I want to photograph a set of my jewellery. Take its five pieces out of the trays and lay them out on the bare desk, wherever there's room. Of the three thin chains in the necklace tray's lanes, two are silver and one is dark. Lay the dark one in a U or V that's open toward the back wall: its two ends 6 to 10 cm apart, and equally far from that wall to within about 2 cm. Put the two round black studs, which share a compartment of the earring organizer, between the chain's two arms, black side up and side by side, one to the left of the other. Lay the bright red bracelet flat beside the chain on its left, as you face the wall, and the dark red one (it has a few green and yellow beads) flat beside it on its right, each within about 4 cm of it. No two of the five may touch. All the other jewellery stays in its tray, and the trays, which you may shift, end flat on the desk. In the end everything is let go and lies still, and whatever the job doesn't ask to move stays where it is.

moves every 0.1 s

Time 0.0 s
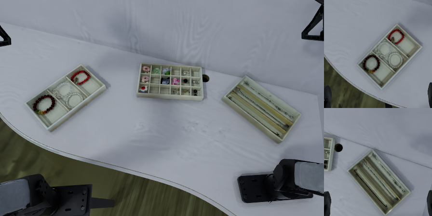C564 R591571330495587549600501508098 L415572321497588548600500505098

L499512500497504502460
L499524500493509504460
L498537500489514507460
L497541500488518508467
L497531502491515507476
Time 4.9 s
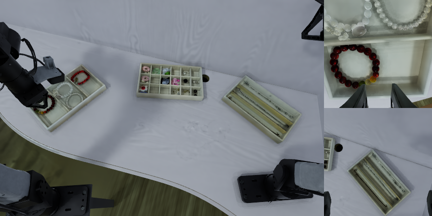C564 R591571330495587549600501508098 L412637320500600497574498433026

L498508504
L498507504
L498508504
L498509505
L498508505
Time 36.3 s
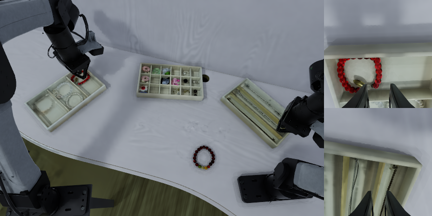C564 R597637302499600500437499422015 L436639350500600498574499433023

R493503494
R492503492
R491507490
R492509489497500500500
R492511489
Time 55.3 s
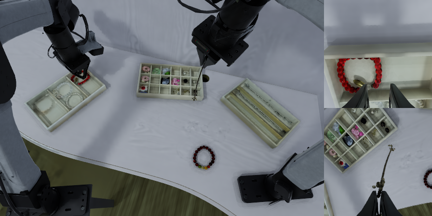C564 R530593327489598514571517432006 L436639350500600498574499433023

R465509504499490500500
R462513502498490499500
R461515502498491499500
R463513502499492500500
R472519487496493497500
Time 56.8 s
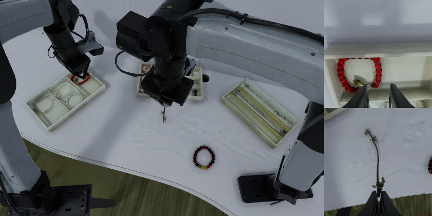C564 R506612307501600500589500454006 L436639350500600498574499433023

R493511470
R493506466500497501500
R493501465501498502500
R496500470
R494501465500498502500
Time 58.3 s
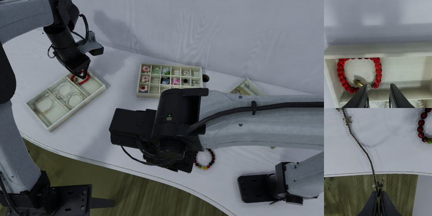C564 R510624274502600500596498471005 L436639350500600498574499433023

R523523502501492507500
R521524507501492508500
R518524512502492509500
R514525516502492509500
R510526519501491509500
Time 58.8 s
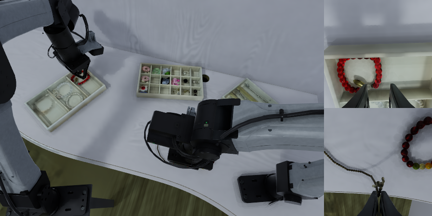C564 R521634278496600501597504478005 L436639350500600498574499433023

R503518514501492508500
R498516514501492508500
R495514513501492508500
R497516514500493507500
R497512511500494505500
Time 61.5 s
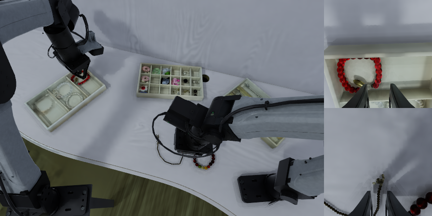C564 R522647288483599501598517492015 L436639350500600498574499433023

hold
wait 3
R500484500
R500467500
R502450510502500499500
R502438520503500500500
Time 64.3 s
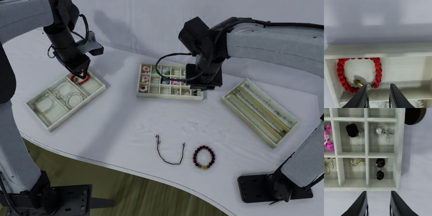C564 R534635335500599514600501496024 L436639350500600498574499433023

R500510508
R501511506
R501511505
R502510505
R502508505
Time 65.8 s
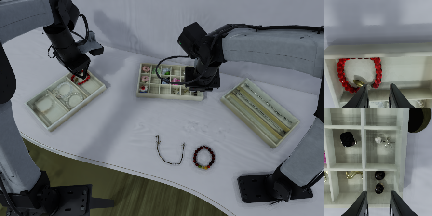C564 R535640337501599516600499496024 L436639350500600498574499433023

hold
L501502501
L503505502
L504506503
L503509503
L503511503
L503513503
L503515501
L503517500
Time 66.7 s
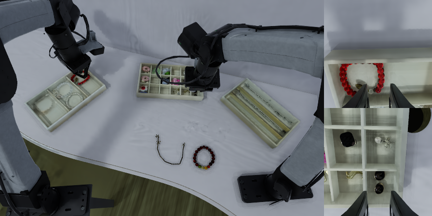C564 R535640337502599516600499496024 L436640351500600499574500433023

L502517499
L502518499
L502518499
L502517499
L502518499
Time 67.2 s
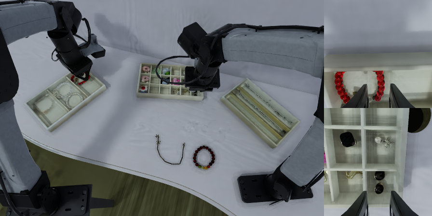C564 R535640337502599516600499496024 L436644351500600499574499433023

L502518499
L502517498
L502518498
L502518499
L502517499
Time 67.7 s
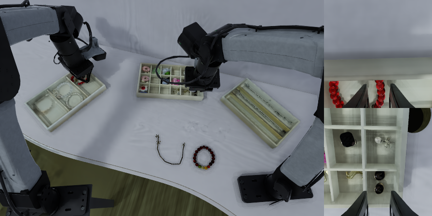C564 R535640337502599516600499496024 L436647351500600499574499433023

L502517499
L502518499
L502517499
L502519499
L500500500500500500500
L500500500
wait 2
L500500501
L500499501
L500499501500500500483
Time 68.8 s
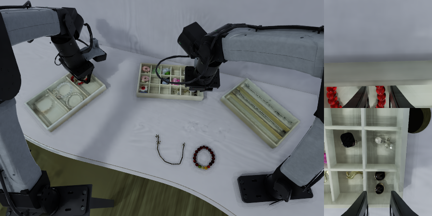C564 R535640338501599516600499496024 L436648351500600499574499433019

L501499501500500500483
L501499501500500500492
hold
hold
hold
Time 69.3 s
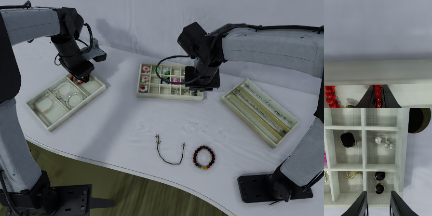C564 R535640338501599516600499496024 L436648351500600499574499433008

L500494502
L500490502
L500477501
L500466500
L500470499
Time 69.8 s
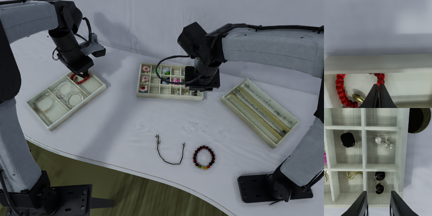C564 R535640338501599516600499496024 L436643353500600499574500433003

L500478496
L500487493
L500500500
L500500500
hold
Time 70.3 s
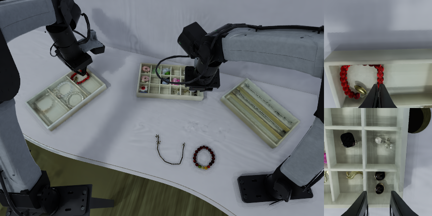C564 R535640338501599516600499496024 L436640352500600498574499433003

hold
hold
L500501499500500500523
L499502498500500501523
L499502498500500501512
L499502498
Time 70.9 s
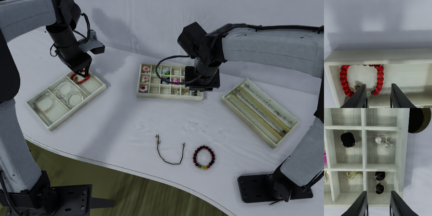C564 R535640338501599516600499496024 L436640352500600498574499433025

L499502498
L499502498
hold
hold
hold
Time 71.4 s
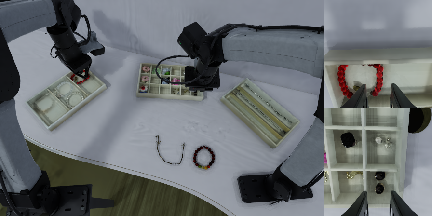C564 R535640338501599516600499496024 L436641352499600498574499433025

hold
hold
hold
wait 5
L500503499
L500506498
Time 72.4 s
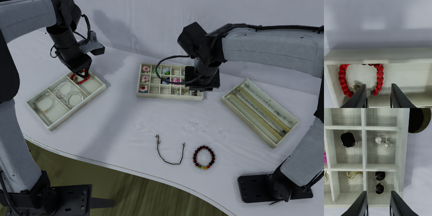C564 R535640338501599516600499496024 L436641351499600498574500433025

L500506498
L500507500
L500507502
L500507502
L500508501
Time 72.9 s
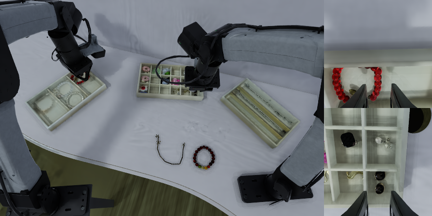C564 R535640338501599516600499496024 L436644351499600498574499433025

L500509502
L500508502
L500508502
L500509501
L500511500
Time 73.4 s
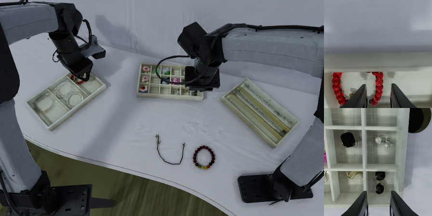C564 R535640338501599516600499496024 L436645351499600499574500433025

L500512499
L500513500
L500514500
L500514500
L500516499
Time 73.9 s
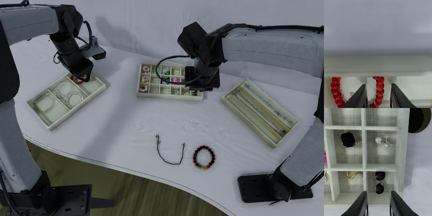C564 R535640338501599516600499496024 L436646351499600501574501433025

L500517498
L500517498
L500518499
L500519499
L500520498
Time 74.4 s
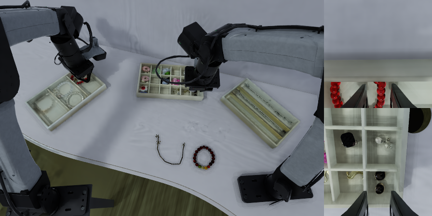C564 R535640338501599516600499496024 L436647352499600502574502433025

L500522497497500500500
L499523497496500500500
L500523497496500500500
L500500500500500500500
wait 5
L500501500500500500480
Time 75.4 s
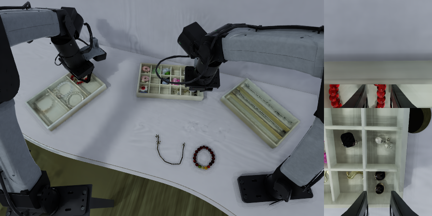C564 R535640338501599516600499496024 L436648352499600502574502433020

L500500500500500500480
L500500500500500500491
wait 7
L500498500
L500495500
L500490500
L500486500
L500478500498500500491
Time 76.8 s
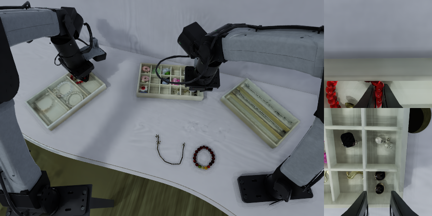C564 R535640338501599516600499496024 L436647351499600501574502433010

L500472502496500500491
L500468502497500500491
L500470499496500500491
L500483493495500500491
L500490492496500500491
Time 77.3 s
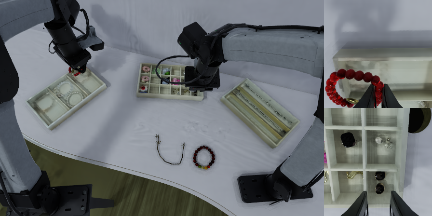C564 R535640338501599516600499496024 L436638354499600501574501433010

L500495493497500500491
L500496495
L500496497
L500496497
L500496498
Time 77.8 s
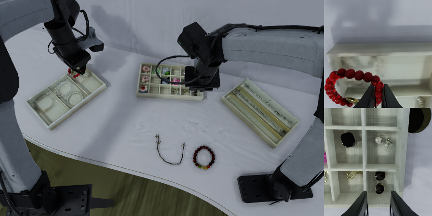C564 R535640338501599516600499496024 L436637352499600498574499433010

L500496500
L500497502
L500497503
L500498502
hold
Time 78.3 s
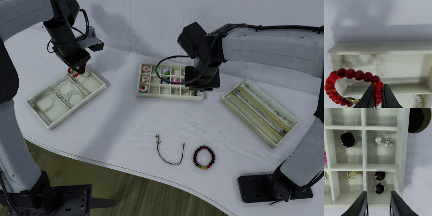C564 R535640338501599516600499496024 L436636352499600498574500433009

hold
hold
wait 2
L511497490
L521492481
L524492477
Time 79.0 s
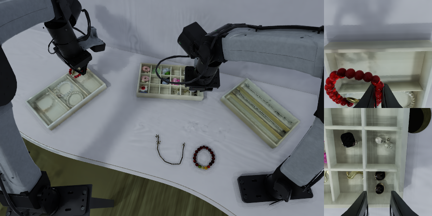C564 R535640338501599516600499496024 L439634349499600499573500432009

L528493475500496499491
L527497472499490500491
L527501470498487500491
L529502470498483500491
L531503471499479500491
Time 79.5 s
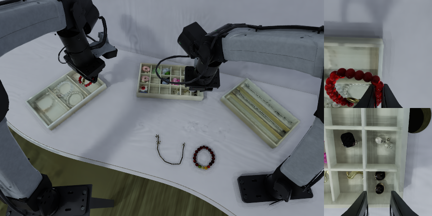C564 R535640338501599516600499496024 L451631338499600499579500439009

L526505475500479500491
L527505474500477499491
L528505473500476499491
L525505475500477500491
L528505474500477500491
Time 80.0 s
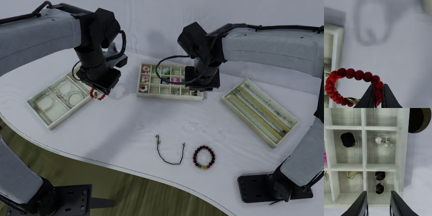C564 R535640338501599516600499496024 L463630327499600499591500458009

L528506473499475500491
L525507475499477500491
L526506473499476500491
L527506472499474500491
L524506474499476501491
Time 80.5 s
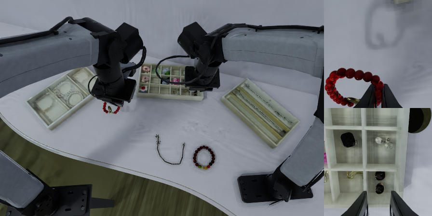C564 R535640338501599516600499496024 L475630316500600499598500480009

L525506473499476501491
L526506473499475501491
L522506474499476501491
L524508473500475501491
L524510472500473501491
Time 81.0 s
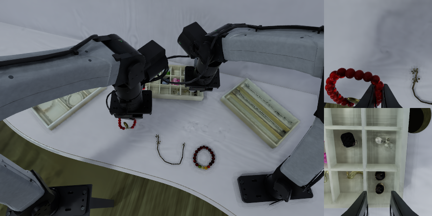C564 R535640338501599516600499496024 L486630305501600499600499504009

L518511478499476502491
L513521484499482502491
L507530490499486502491
L503534493499490503491
L501535495499493503491
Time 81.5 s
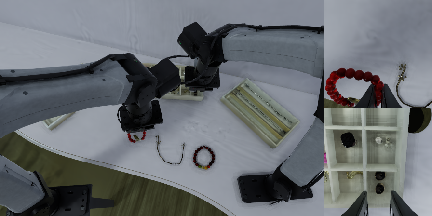C564 R535640338501599516600499496024 L492635299502600499598498521009

L501533498499496503491
L498531500499497503491
L497529500499498503491
L497527499499499503491
L496523499499499504491
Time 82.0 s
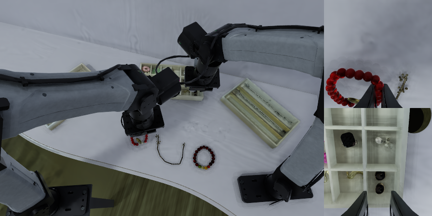C564 R535640338501599516600499496024 L493641299503600500597497523009

L496523499498499504491
L495523498498499504491
L494524497498499505491
L493523496498499505491
L493520497498499505491
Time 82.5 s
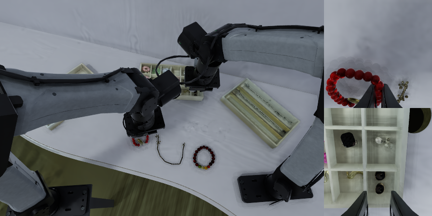C564 R535640338501599516600499496024 L493644300504600500597496524009

L493517497498500504491
L493516497498500505491
L492516496498500505491
L492516496498500505516
L493513496498500504516
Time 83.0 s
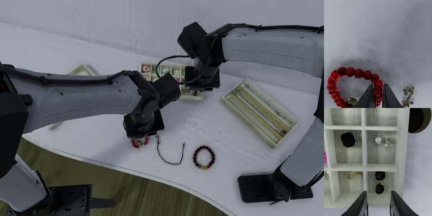C564 R535640338501599516600499496024 L493646299502600499597498524011

L496507499499500503513
L498502501
hold
hold
hold
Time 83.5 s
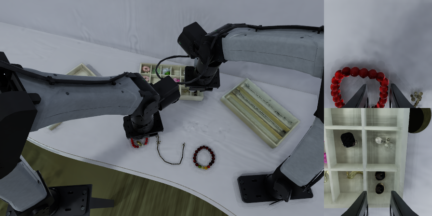C564 R535640338501599516600499496024 L491648299500600498597501524024

hold
hold
hold
R501502505500500500486
R502504510501500500486
R501506509501500500492
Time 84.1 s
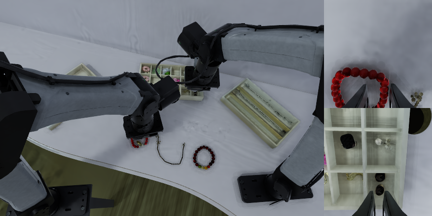C564 R535640338502599516600499496011 L491648299500600498597501524024

R501507508
R499507506
R499509505
R500510504
R501511503
